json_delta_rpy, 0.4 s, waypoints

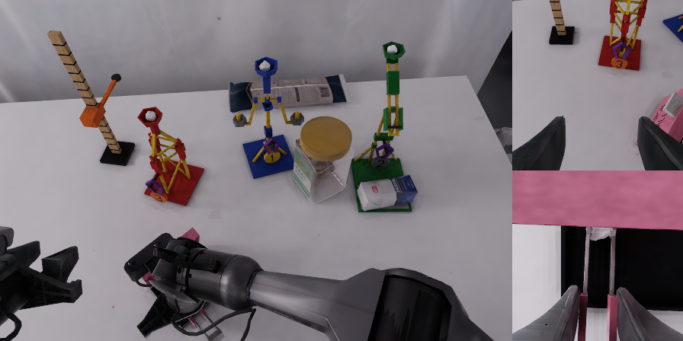R 211 139 37, 11 15 -98, 66 -75 -4, 25. L 233 293 213, 78 -15 -61, -19 -98 0, 47. Camera 3 5 707, 58 1 -82, -4 -100 -4

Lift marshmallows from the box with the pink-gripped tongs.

{"right": {"position": {"x": -8.0, "y": -7.6, "z": 17.6}, "grip": 0.19}, "left": {"position": {"x": -0.1, "y": -0.1, "z": -0.1}, "rotation": {"roll": 0.0, "pitch": 0.1, "yaw": 0.0}, "grip": 0.46}}
